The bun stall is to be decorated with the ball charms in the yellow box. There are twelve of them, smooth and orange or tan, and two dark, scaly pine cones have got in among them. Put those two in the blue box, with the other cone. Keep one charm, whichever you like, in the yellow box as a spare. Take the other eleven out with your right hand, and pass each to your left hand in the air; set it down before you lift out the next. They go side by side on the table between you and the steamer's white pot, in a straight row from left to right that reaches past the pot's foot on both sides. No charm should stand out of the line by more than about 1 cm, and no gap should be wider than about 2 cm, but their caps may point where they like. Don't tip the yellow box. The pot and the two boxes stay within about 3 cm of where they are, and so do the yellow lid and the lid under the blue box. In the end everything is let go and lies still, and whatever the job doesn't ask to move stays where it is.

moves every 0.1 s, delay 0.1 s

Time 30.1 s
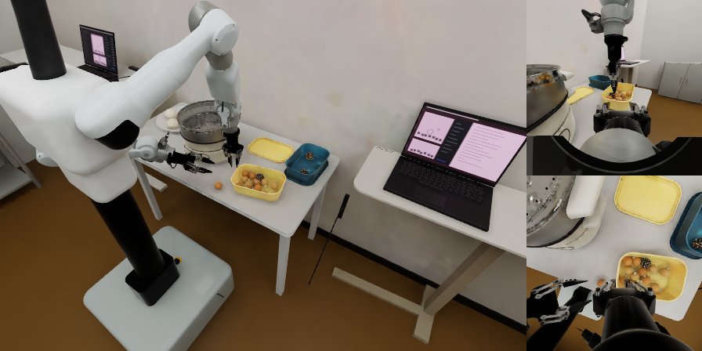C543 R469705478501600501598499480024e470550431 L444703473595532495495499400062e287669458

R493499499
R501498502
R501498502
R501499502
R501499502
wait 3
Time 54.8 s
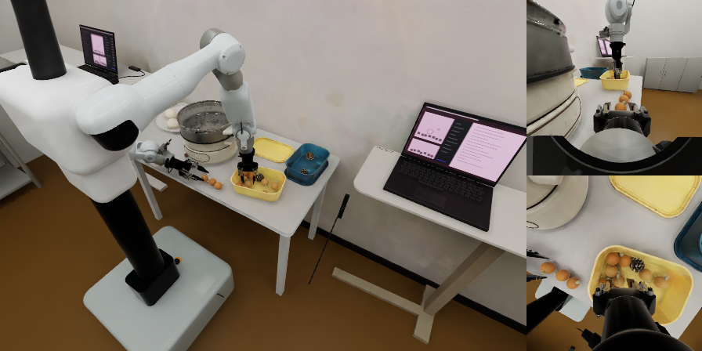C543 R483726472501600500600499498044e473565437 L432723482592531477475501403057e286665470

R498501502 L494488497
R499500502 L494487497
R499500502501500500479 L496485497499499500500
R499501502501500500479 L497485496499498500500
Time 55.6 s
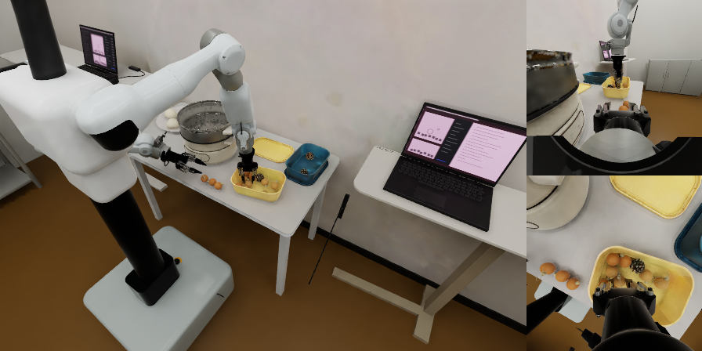C543 R482726472501600501600499498035e473564436 L431710481593532482480501402057e280663469

R500476501 L506485491500495500505
R501465501 L507486490500494500505
R502475502 L504491492499496499500
R499475502 L504494492499497500500
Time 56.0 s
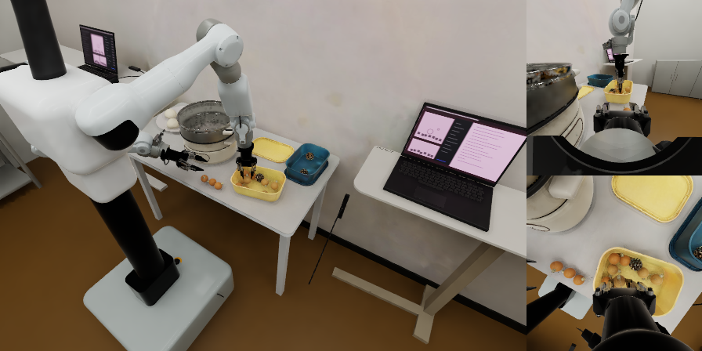C543 R482716473501600501600499498035e472557434 L435704478594531488487501401061e280664465

R494469499 L506495494499495501500
R497474503 L505494492499497500500
R490482504 L505497491499498500500
R480485503 L508499494499497500500
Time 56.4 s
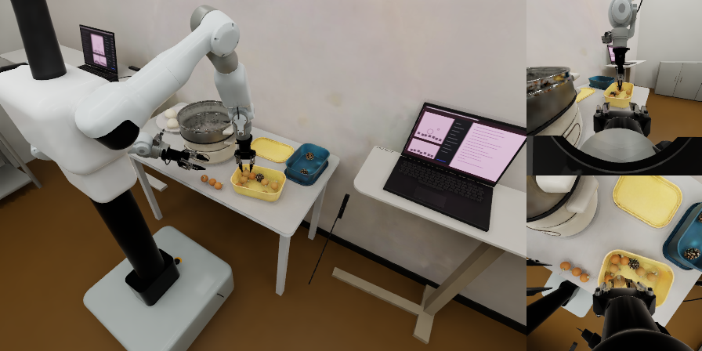C543 R480708472501600501600499497035e469550432 L437702478595531492491502400061e282665463

R471487506 L511498491499497500500
R469491507501500500490 L510500493499497501500
R466495506 L511502494
R466495506 L511503496
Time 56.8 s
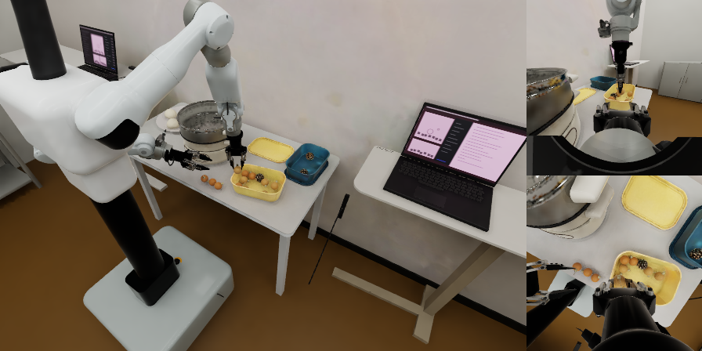C543 R468705474501600501600499496035e466546433 L442701475595531495495501400061e285667461

R465495506500500500490 L511505500
R468496506e499501501 L510504502e511505495
R479497504e506504497 L506503501e507504495
R481499502 L504503501
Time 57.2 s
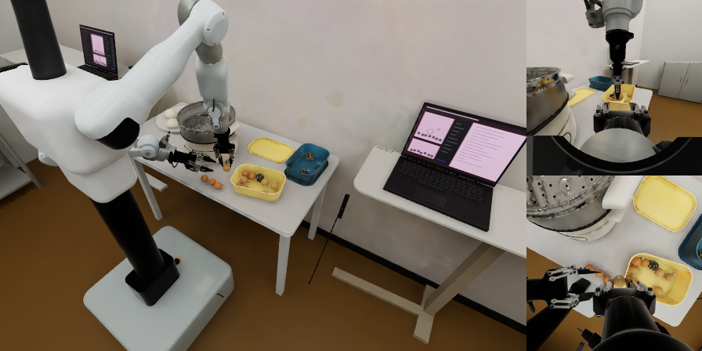C543 R456703477501600502600499497035e464545435 L446702474595531495495501400061e289669459

R483500500 L503504502
R483500501 L504502502
R486500501e507506497 L503501501
R491500500e511508494 L502502500
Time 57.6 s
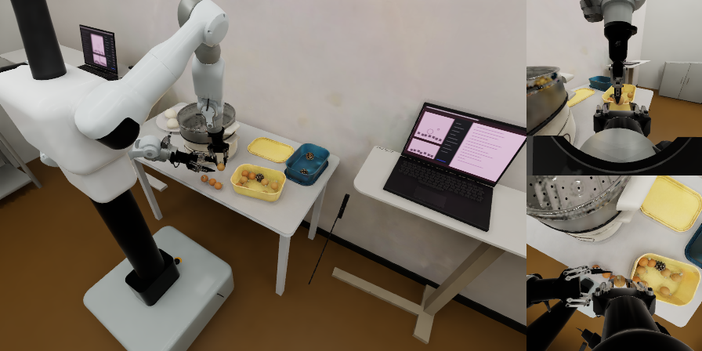C543 R451703477502600501600498497035e464546435 L447702475595531495495501400061e290670459

R490500500 L502502500
R492500499 L503502500
R491500499 L503501501
R491501500e506506498 L503501501
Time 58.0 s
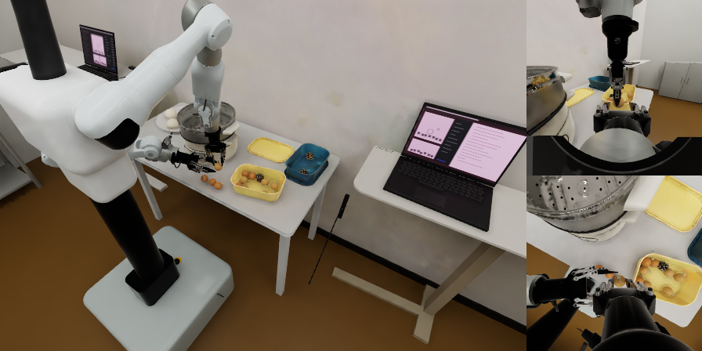C543 R448703477501600501600499496035e466548434 L448703475595531495495500400061e291670459

R491500500e508507497 L503502501
R493501499 L502502500
R497500499
hold
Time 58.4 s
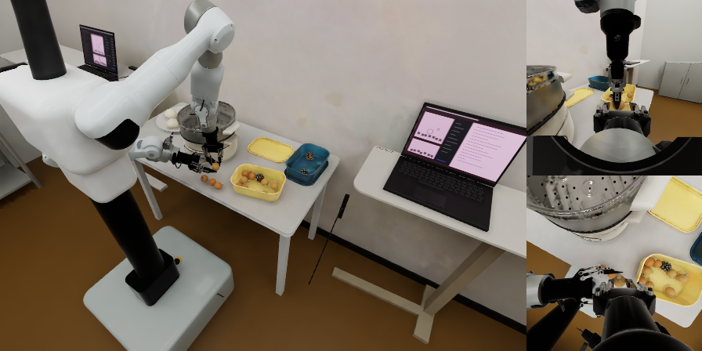C543 R446703477501600502600499497035e468549433 L449703474595531495495500400061e292670459

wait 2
L500500503500499500494
L500500504500499500494
L500501503500500500463
L500500502500500500466
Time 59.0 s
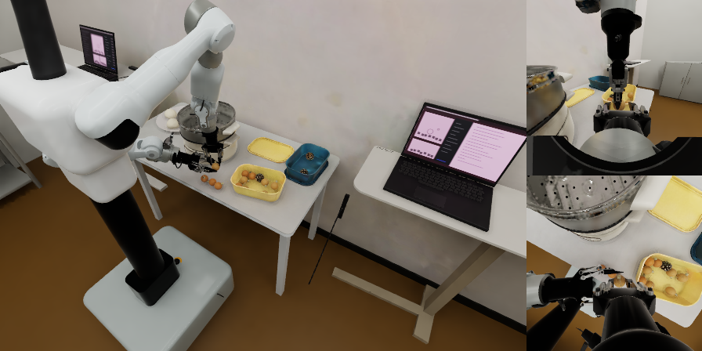C543 R446703477501600501600499497035e468549433 L449704475595532496495501400046e292670459

L500499501500500500477
L500499501500500500489
L500499501500500500489
L500499501500500500489
R500500500500500500514
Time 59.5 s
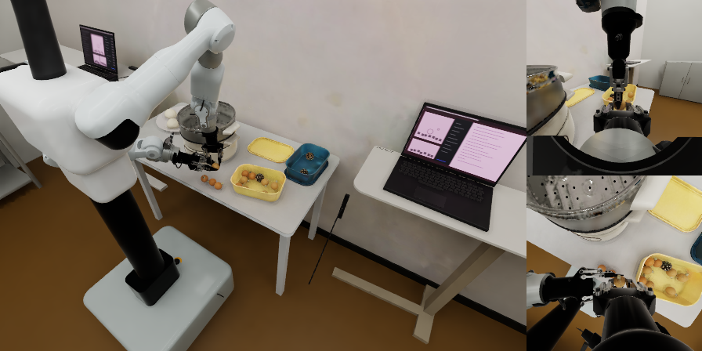C543 R446703477501600501600499496035e468549433 L449704475595532496495501400036e292670459

R500500500500500500510
R500496500500500500507 L500502501
R500493500e505499493 L500504500
R505490501e506497490 L499509500
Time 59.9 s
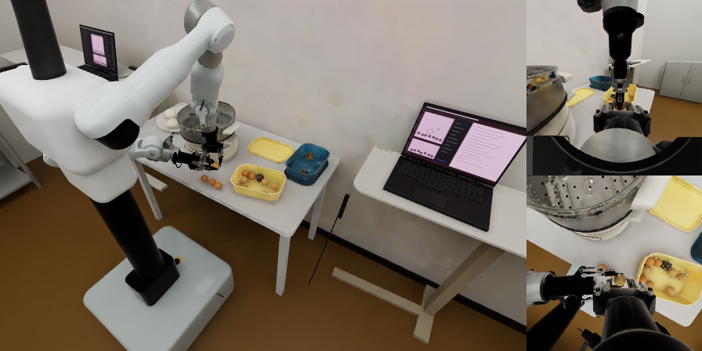C543 R446702476501600501600499497044e468549432 L449704476595532496495501400036e292670459

R508489501 L498512499
R518492501 L495515500
R526497499 L492516500499502500490
R534502498500500500500 L486517502499503501490
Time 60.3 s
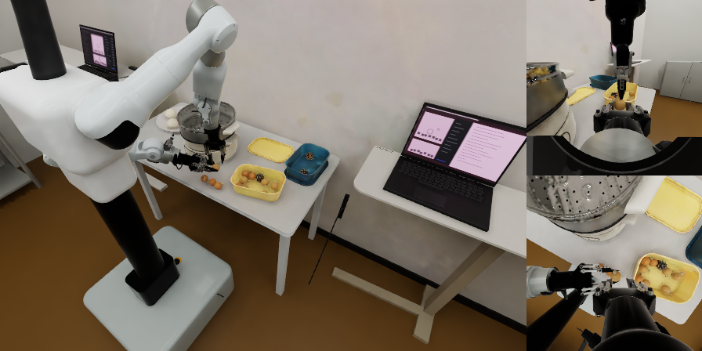C543 R451699476500600501600500497044e470547428 L448707476595530495494501400036e291670460

R536504498500499500500e501497496 L483516506500503501490
R538506498e497496500 L480511508500504500490
R540505497 L478509508500505501490
R539505498501499498500 L477508510500504501490
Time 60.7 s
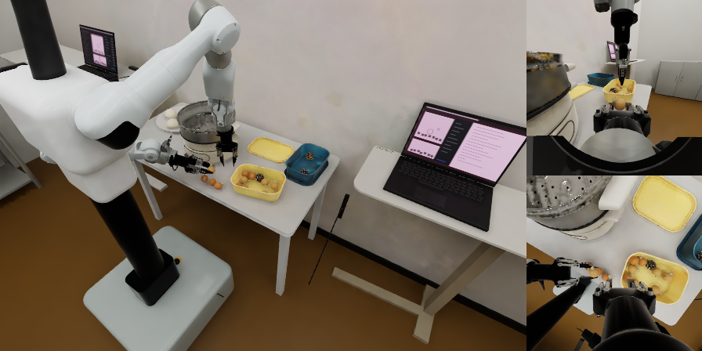C543 R465701475500600501600500499044e472547426 L440712479594531489488500401036e287668463

R537506497e499501502 L479505510500504500490
R535507496500500500500e496501507 L478507510500504500490
R539506496 L477507510500505501490
R539507497500499499500 L478507510500505501490
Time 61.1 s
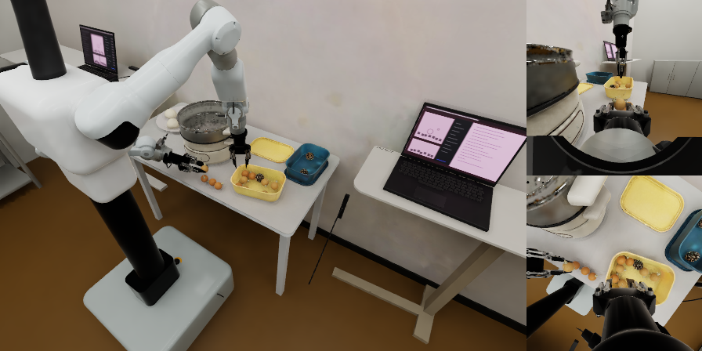C543 R479703474500600501600500501044e472548426 L431714482593531482481500402036e282664467

R537508496e499507507 L480507511500504500490
R537508495500499500500e497506510 L482511508500503500490
R539507495 L484514507500503501490
R538507496 L488517505
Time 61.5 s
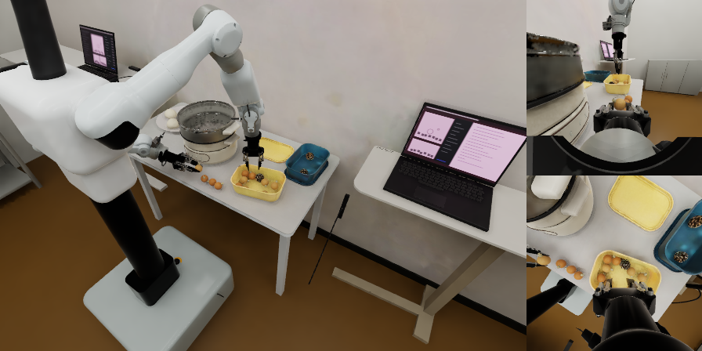C543 R493705472500600501600500503044e473551428 L424717485592531477476500403036e279662470

R534507497500499499500 L492518505
R523505498 L495514501
R518504498 L498511499
R518504498e501507504 L500511498
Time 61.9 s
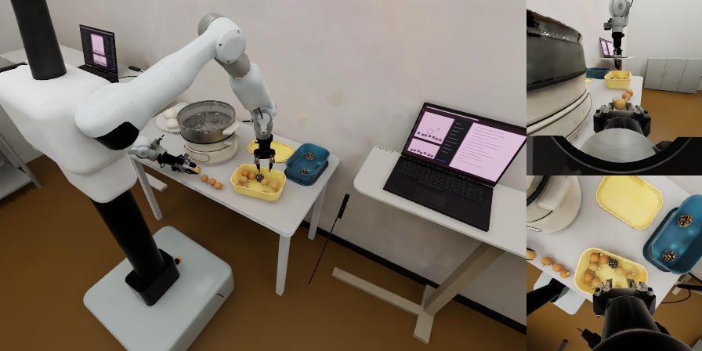C543 R502707472500600501600500504044e475555428 L422722487592531477476500403036e279662471

R519504497e501507504 L499512498
R516504497 L499510497
R509502500 L499507498
R508502499 L500506498
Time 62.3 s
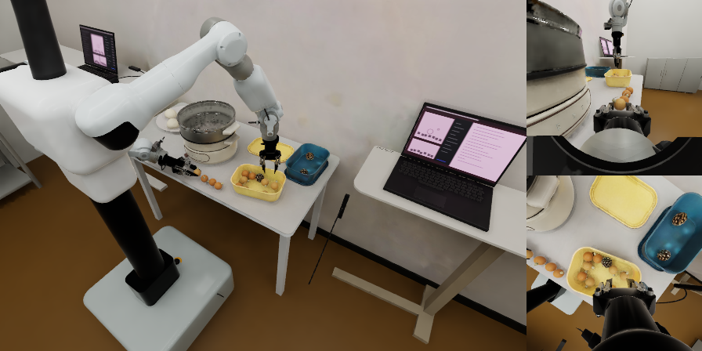C543 R508708471500600501600499504044e475557429 L422725487592531477476500403036e280662470

R508502499500499500500 L500506498
R509503499 L500507497
R509503499 L499507497
R509502499 L499507498
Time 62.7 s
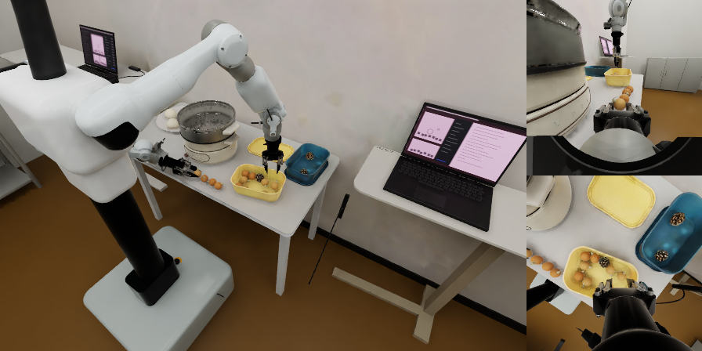C543 R511709471500600501600500504044e476558429 L422726487592531477476500403036e281663470

R507502499 L499506498
R504501499 L500504497
R502501499 L500502497
L500502497
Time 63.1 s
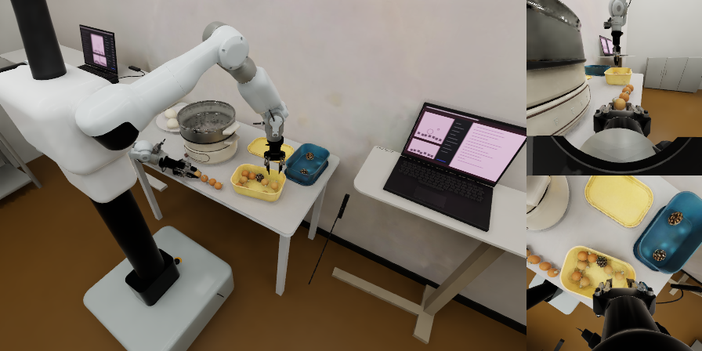C543 R512709471500600501600500504044e476559429 L422728487592531477476500403036e282663470

L500502498
L500502498
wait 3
R501513500500496500500 L499500499500501500514
R503526501500493500500 L499500500500501500509
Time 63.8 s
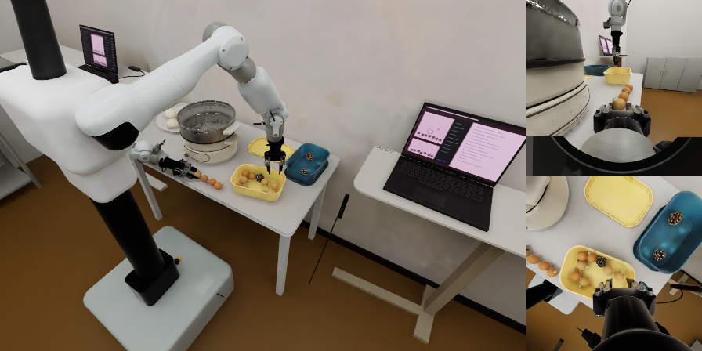C543 R513710471501600502600499507044e477561429 L422728487592531476475500403037e282663470

R500532499499496500500 L500500501500500500519
R498530500 L500500501500500500513
R498524501e507521500 L500499500500500500509
R498519501e507518498 L499498500
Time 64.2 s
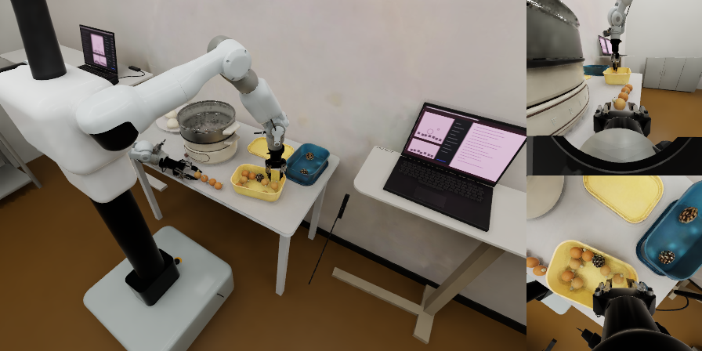C543 R514722471501600501599499511044e478569432 L422728487592531476475500403056e282663470

R499513500 L499495501
R499508499 L498494501
R500504500 L498491500
R500502501 L497490500
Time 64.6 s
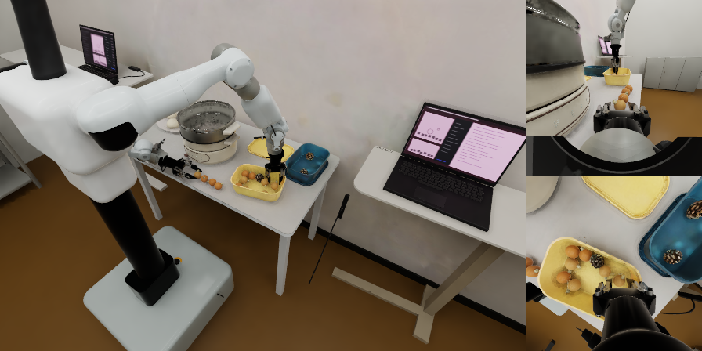C543 R513725470501600501599499510044e479573431 L422725487592532476475501403056e281662471

L496488499
L494489498
R500501502 L495487497
L495486496
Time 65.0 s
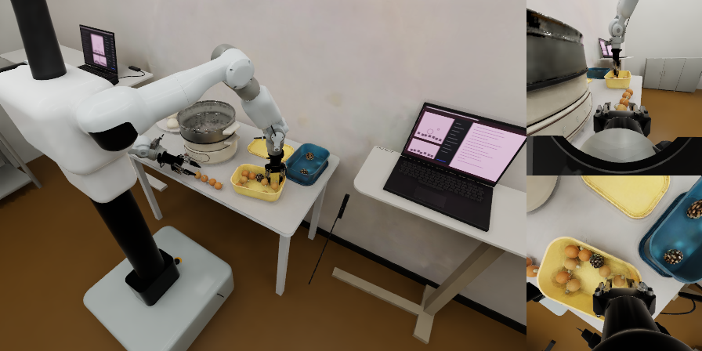C543 R514726470501600501599499510044e479573431 L421720488592532476475501403056e278661472

R499501501500500500479 L497485495
R499501501500500500479 L498487495499499500500
R499501500500500500486 L500487494499498500500
R499500500500500500490 L501489493499498500500
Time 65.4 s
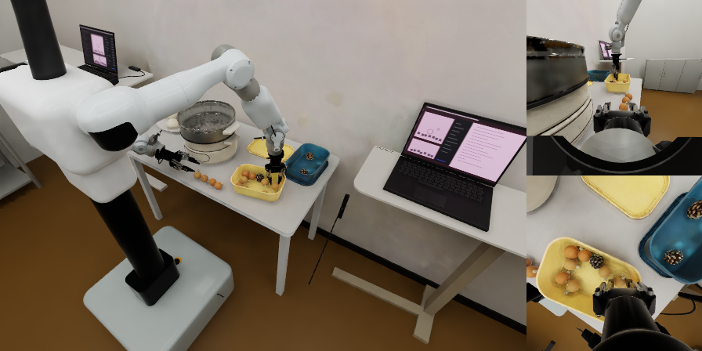C543 R514726470501600501599499510035e479573431 L421714488592531478476501403056e276659472

R499494500500500500490 L503489492499498500500
R499488500500500500490 L504491492499497500500
R501475501 L506492491499497500500
R502465500 L507494489499497500500
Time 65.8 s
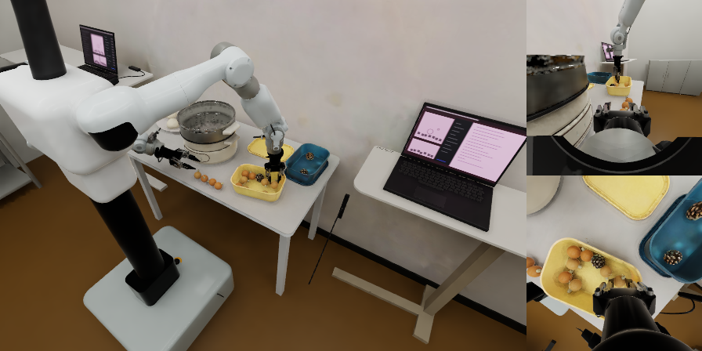C543 R513722470500600501599500510035e479569430 L423710486593531481480501402056e275659470

R503472501 L505496491
R498472501 L504497490499498501505
R492468499 L506497490500497501505
R496475502 L505496489
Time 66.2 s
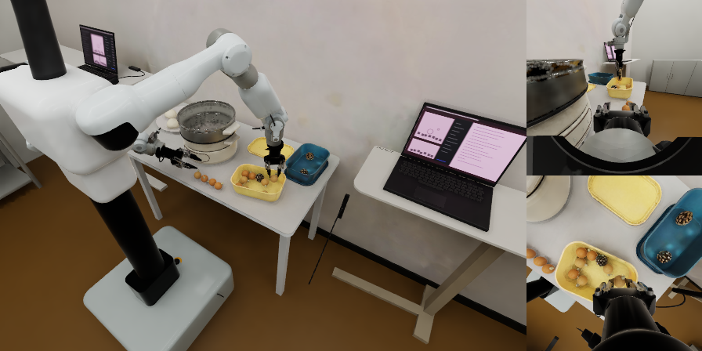C543 R511710470500600501599500510035e478561428 L427707485594531485484502401060e275660468

R489484504500501500490 L505497489499498500500
R478489502500502500490 L507497490499497500500
R468491505500502500490 L509494486498497500500
R465493505 L508495487499497501500
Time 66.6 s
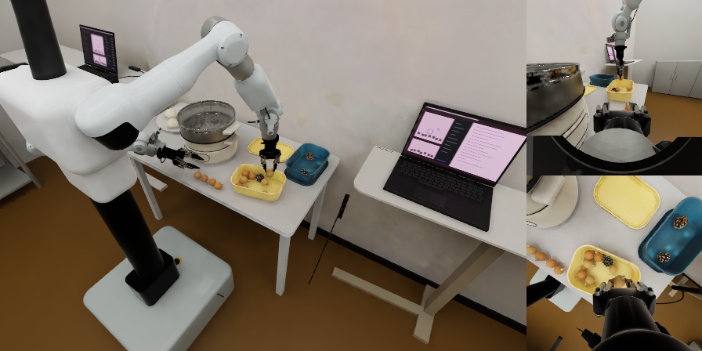C543 R504706471501600501600499507035e475555427 L430705482594531488487501401061e277662466

R463496505500501500490 L509494487499497500500
R464496505500502500490 L509494487499497500500
R463496504500502501490e485487511 L509496488
R464496505e484488512 L509496489499498500500
